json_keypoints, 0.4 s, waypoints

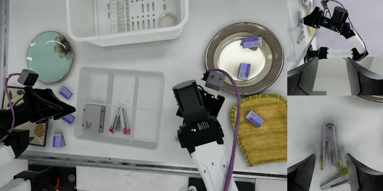R 266 -233 28, 31 -14 -94, -35 -94 2, 57. L 270 134 189, 37 -93 -1, 2 0 100, 51. Camera 298 -197 707, 2 20 -98, 1 -98 -20
{"right": {"points": [228.8, -216.2, 141.3, 279.2, -196.5, 27.5, 252.6, -268.5, 29.2]}, "left": {"points": [224.9, 245.1, 190.2, 270.6, 133.9, 225.1, 269.1, 133.8, 153.9]}}

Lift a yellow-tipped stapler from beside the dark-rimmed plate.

{"right": {"points": [231.7, -214.9, 131.8, 282.9, -195.5, 18.3, 254.8, -267.4, 19.6]}, "left": {"points": [224.9, 245.1, 190.2, 270.7, 133.9, 224.5, 269.1, 133.8, 154.3]}}
